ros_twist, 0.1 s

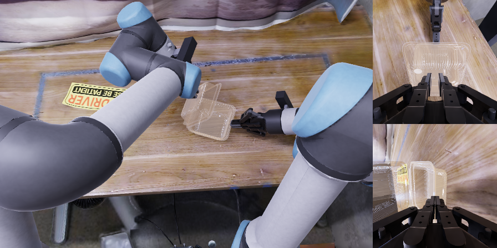R 483 -155 51, 31 79 -53, -19 -49 -85, 1. L 540 -20 164, -19 -48 -86, -93 37 0, 13. Camera -18 32 965, 49 -3 -87, -7 -100 -1

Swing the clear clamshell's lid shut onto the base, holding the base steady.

right_twist: {linear: {x: 0.005, y: -0.004, z: -0.002}, angular: {x: 0.00, y: 0.00, z: 0.00}}
right_gripper: {position: 0.000}
left_twist: {linear: {x: -0.031, y: -0.090, z: -0.066}, angular: {x: 0.29, y: -0.09, z: 0.00}}
left_gripper: {position: 0.013}
